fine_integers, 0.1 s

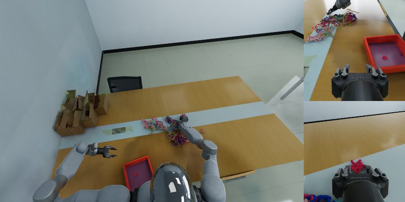R 808 -318 11, 80 -22 -55, -27 -96 0, 43. L 362 375 152, 13 -71 -70, -98 -18 0, 51. Camera -49 49 1308, 65 0 -76, -3 -100 -3
80810,-31792,1058,26382,-3625,14126,4348,36242,37537,15245,19212,-16110,8182,5148

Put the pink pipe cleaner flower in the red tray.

79545,-31624,4664,26307,-3657,14234,0,36244,37533,15233,19205,-16117,8185,5232
